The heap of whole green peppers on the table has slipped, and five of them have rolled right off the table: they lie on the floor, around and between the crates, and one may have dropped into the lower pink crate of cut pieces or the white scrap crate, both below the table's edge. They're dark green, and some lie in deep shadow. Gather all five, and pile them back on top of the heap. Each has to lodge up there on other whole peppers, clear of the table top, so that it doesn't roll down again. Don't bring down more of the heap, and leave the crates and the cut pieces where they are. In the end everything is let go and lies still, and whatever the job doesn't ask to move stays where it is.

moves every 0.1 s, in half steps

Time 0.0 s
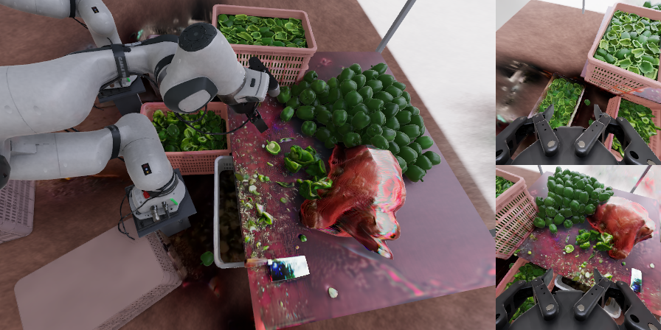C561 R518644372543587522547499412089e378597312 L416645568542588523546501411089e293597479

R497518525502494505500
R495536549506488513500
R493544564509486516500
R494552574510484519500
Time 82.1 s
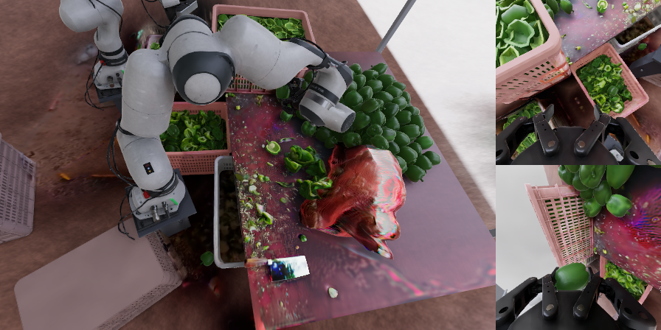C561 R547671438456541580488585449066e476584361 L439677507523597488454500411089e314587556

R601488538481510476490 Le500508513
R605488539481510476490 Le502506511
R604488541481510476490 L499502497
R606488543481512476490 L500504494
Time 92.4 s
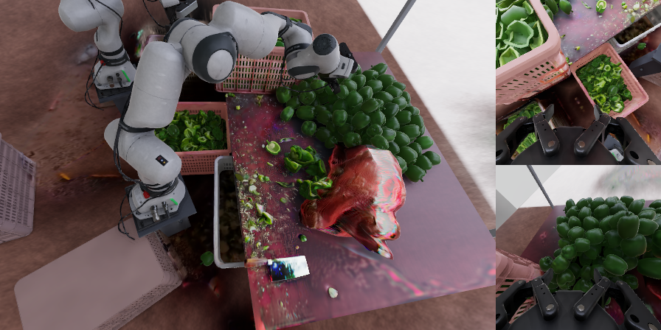C561 R608676460547576544541525412089e475596386 L439677507523597488453500412089e315590560

R377482480490472503500
R377488482490472503500
R378492485490474503500
R380494485490474503500
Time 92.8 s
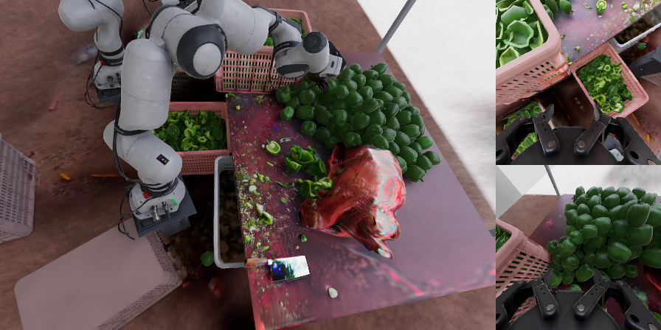C561 R591676458539580545551521417089e467586380 L439677507523597488453500412089e315590560

R383496487491474501500
R386498485491474501500
R389500484491474501500
R390502485491474501500
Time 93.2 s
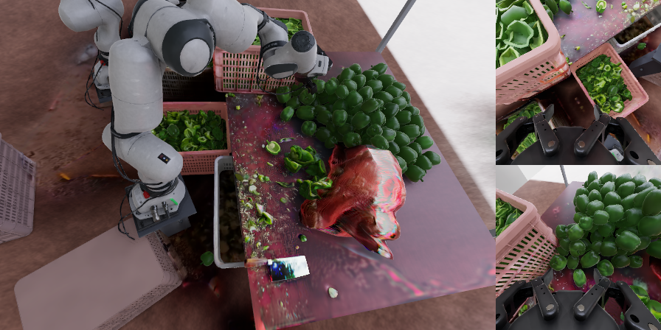C561 R575679457533584544560518422089e461581375 L439677507523597488453500412089e315590560

R392502488491474501500
R393502488494474500500
R395504489494474500500
R395506489494476500500
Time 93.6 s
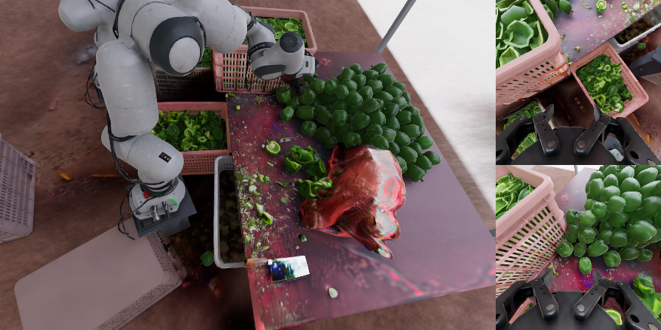C561 R560683456526586543568516428089e456577370 L439677507523597488453500412089e315590560

R400506488494476500500
R400506488494476500500
R402506489494476498500
R404506490494476498500
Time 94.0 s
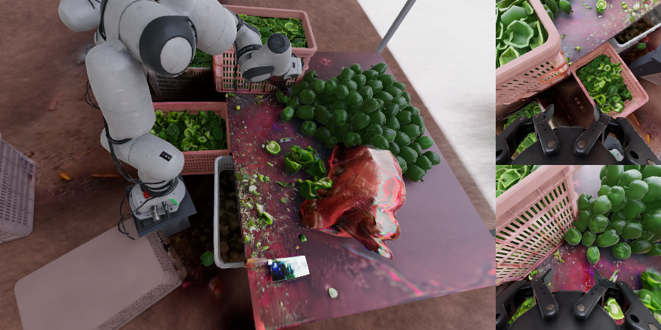C561 R548687455521589542574514434089e452575367 L439677507523597488453500412089e315590560

R404508490494476498500
R404510490494476498500
R405510491494478498500
R405510491496478499500
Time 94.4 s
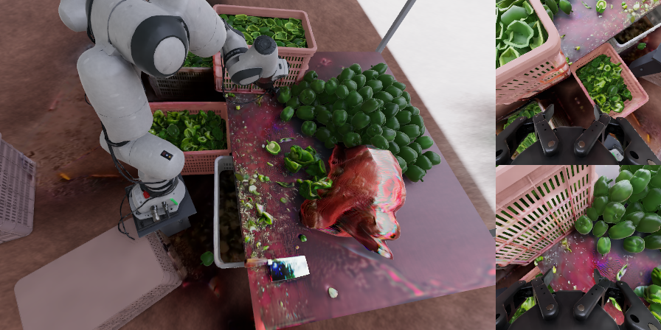C561 R532693454515591539581511442089e448573363 L439677507523597488453500412089e315590560

R407510491496478499500
R410508490496478499500
R410510490496476499500
R410510490496476499500
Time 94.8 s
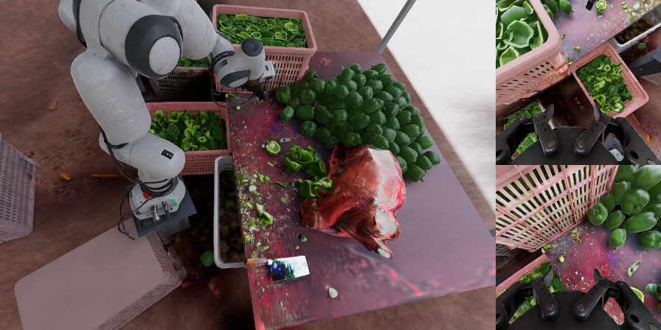C561 R519697453511592537586510449089e446572361 L439677507523597488453500412089e315590560

R412510491496478499500
R412510491494478498500
R412512491494478498500
R414512491496480499500
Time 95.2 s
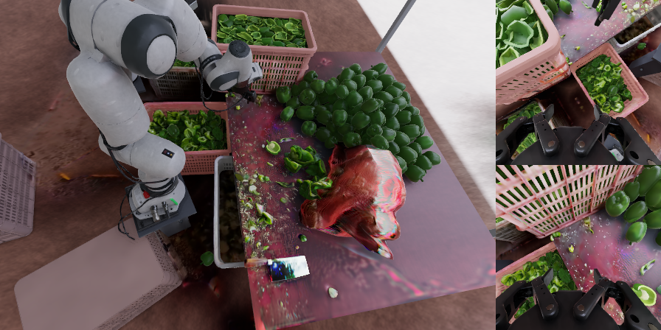C561 R504703451505594533591509460089e443571359 L439677507523597488453500412089e315590560

R413512493496482499500
R413512493496482499500
R415512494496482499500
R415512494496482499500
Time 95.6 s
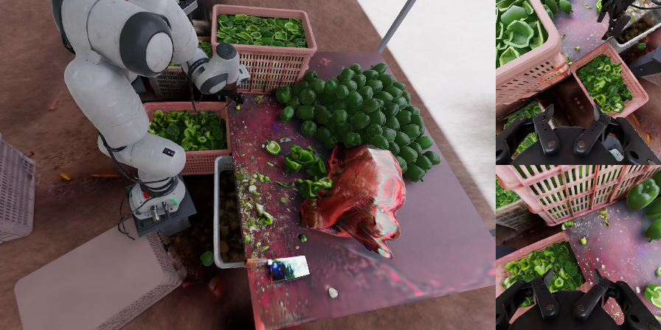C561 R490708450502596529595507470089e441570358 L439677507523597488453500412089e315590560

R415512494496482499500
R417512495496484499500
R415514494496484500500
R415514494496484500500
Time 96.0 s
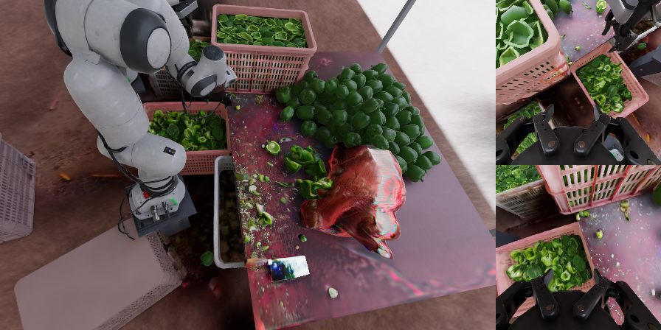C561 R476713448499597525598507480089e439570358 L439677507523597488453500412089e315590560

R417514495496484499500
R417516495496484499500
R416518497496484499500
R418520497496484499500
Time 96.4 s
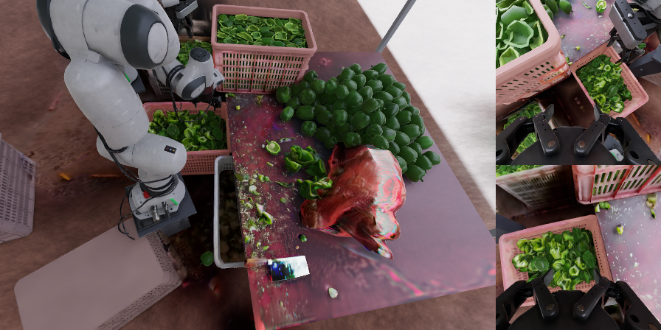C561 R462717446496598521599506490089e437570359 L439677507523597488453500412089e315590560

R420524498496482499500
R419528500494482500500
R421532501494482500500
R421536505494482498500
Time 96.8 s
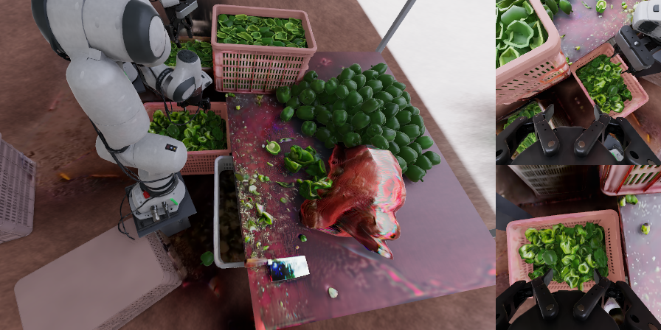C561 R449722444494598516600506501089e435571362 L439677507523597488453500412089e315590560

R421540507494480498500
R420542509494480498500
R424544510494480500500
R431542513494482500500
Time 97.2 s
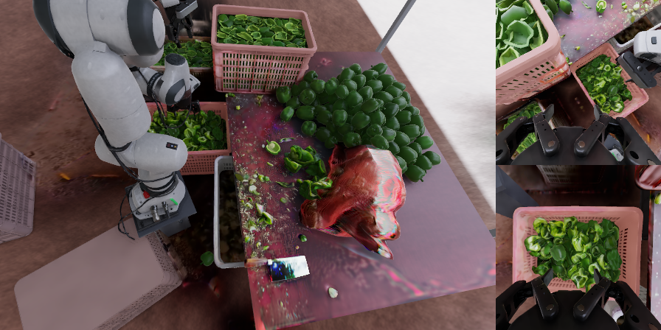C561 R438728442493599512599506511089e433572367 L439677507523597488453500412089e315590560

R442538519496484500500
R453532523498486499500
R465524525498490499500
R472520524500492500500
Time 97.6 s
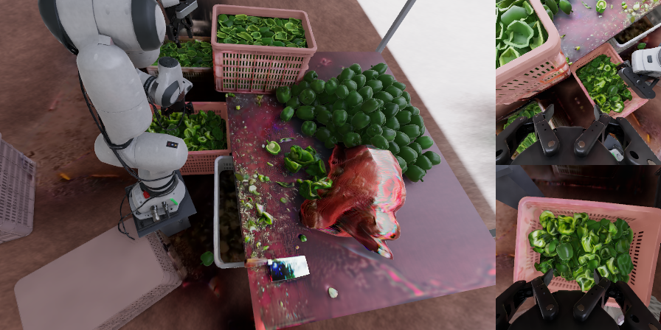C561 R429734441492599508598506521089e432575374 L439677507523597488453500412089e315590560

R476518525500494500500
R480514525
R480514525500496500500
R483512523500496500500
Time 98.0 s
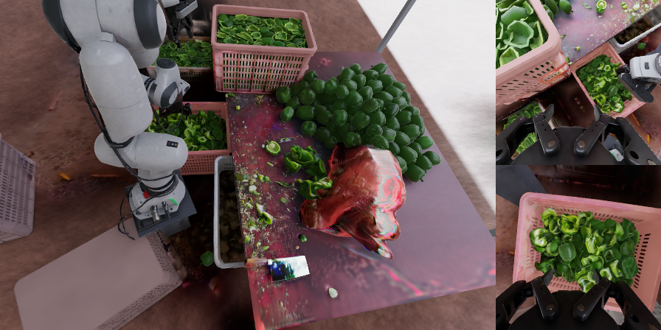C561 R427737441492599507597506524089e431576377 L439677507523597488453500412089e315590560

R483512523500496500500e508512524
R483510523502496501500e508512524
R487508523
R494504523
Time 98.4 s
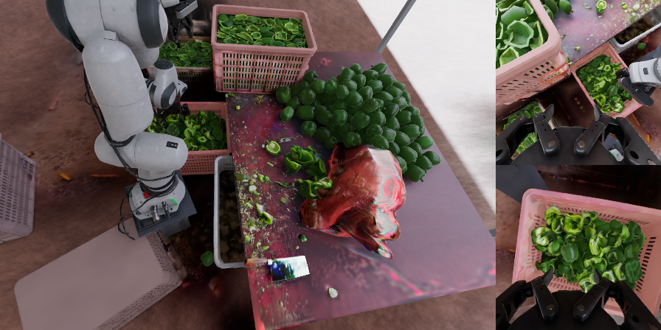C561 R424739441492600506596506527089e431577379 L439677507523597488453500412089e315590560

R498500523
R502498524
R502496524
R502496524
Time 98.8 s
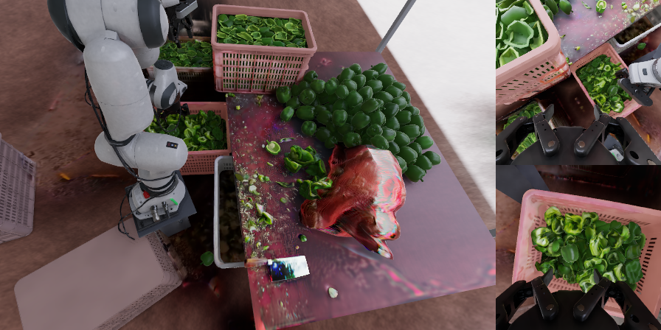C561 R424739442492599506596506527089e431577380 L439677507523597488453500412089e315590560

R501496520
R500498511
R499500504
hold
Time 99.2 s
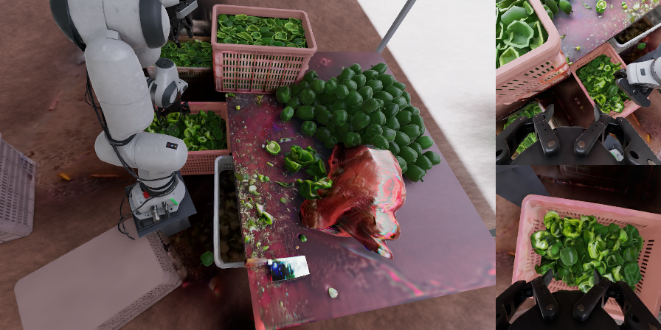C561 R424738445492599507596506526089e432578380 L439677507523597488453500412089e315590560

hold
hold
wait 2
R485524499497492501500
R468550499495486502500
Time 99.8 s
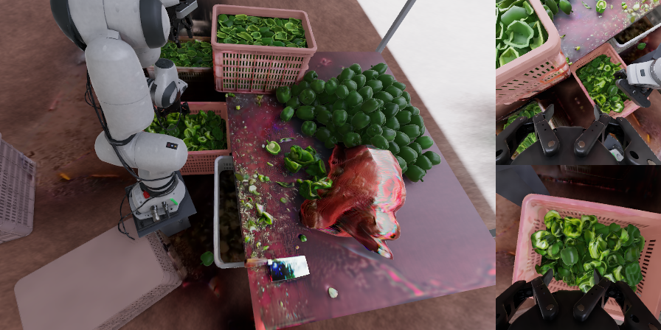C561 R423739444492599507596506527089e432579382 L439677507523597488453500412089e315590560

R466560500495484502500
R467580507497482503500
R474592512499480502500
R480592514499480502500
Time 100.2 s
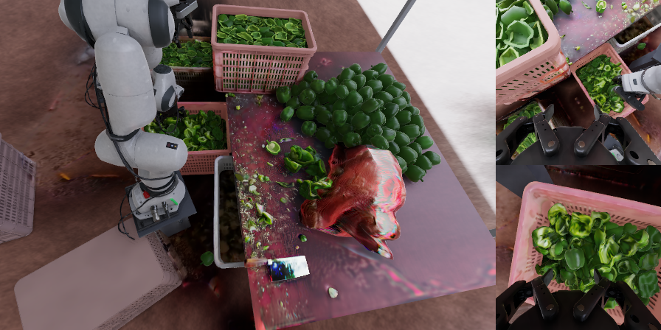C561 R418749444490599503594508533089e432584391 L439677507523597488453500412089e315590560

R486590514499482502500
R490580515499486502500
R494568515502488501500
R497556514502490501500
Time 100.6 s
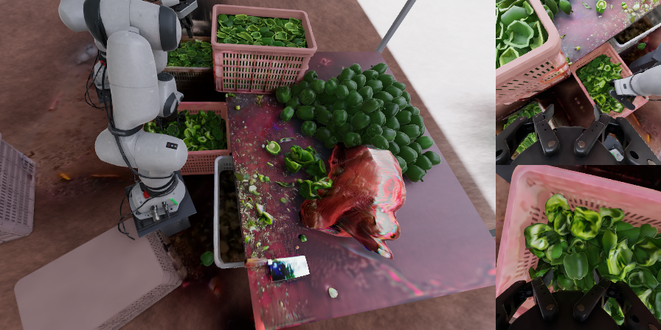C561 R415760445489599501592510537089e433593401 L439677507523597488453500412089e315590560

R500540511503490499500
R503532510503492499500
R504526508503492499500
R504524506503492499500
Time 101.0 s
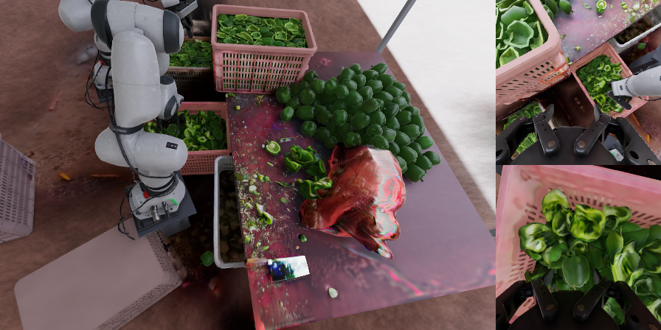C561 R414764445488599501592511538089e433597405 L439677507523597488453500412089e315590560

R505524504503492499500
R505526504503492497500
R505526504503492497500
R507520505503492497500
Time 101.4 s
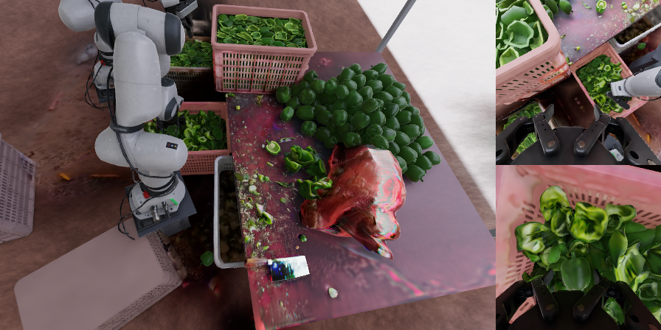C561 R414767445488599501592511539089e434600407 L439677507523597488453500412089e315590560

R507514505503492497500
R509510503503492497500
R509506503503492497500
R509504503503492497500
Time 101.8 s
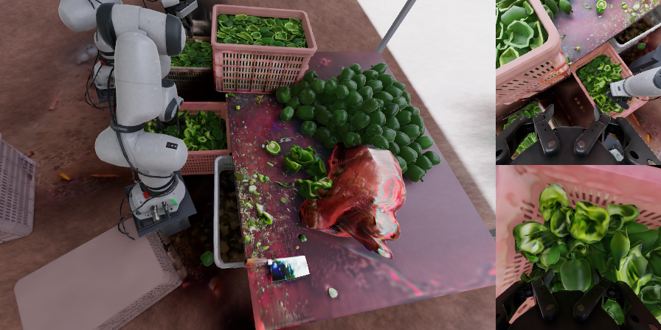C561 R414768446488599501591511540089e434601408 L439677507523597488453500412089e315590560

R510504502503494497460
R510504502501494496460
R509504499501496498460
R504502500501498498460
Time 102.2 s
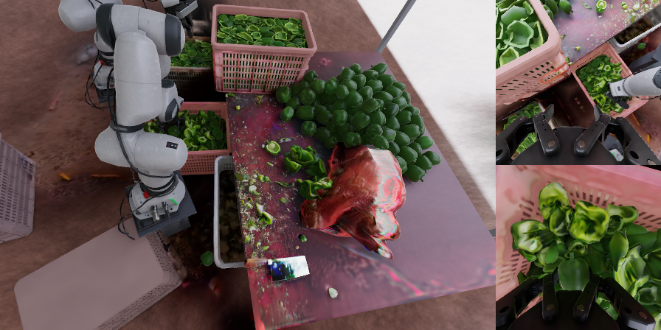C561 R415769446488599502590510542063e433601408 L439677507523597488453500412089e315590560

R502500501500500500460
R502500501500502500460
R502500501500502500460
R502500501500502500460
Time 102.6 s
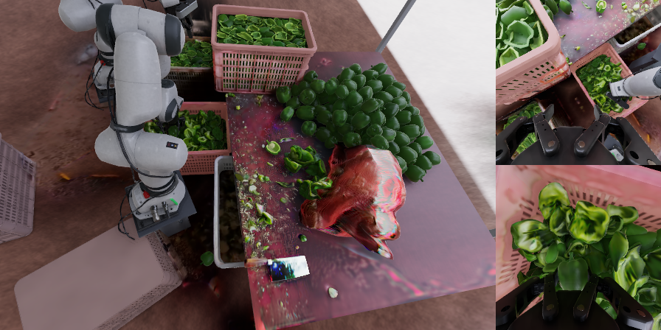C561 R415769446489599502590509543060e433601408 L439677507523597488453500412089e315590560

hold
hold
hold
hold
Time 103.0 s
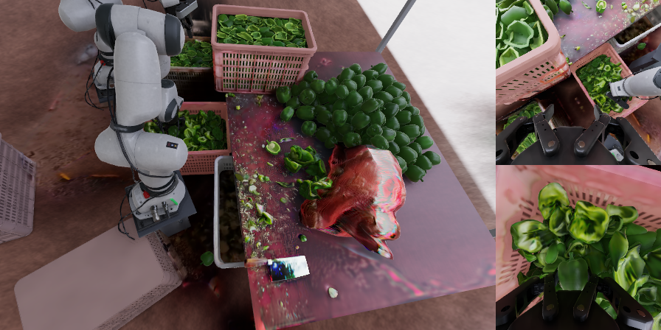C561 R415769446489599502590509542060e433601408 L439677507523597488453500412089e315590560

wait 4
R502468501
R502436501
R511396504501506498490
R519358501499510497490
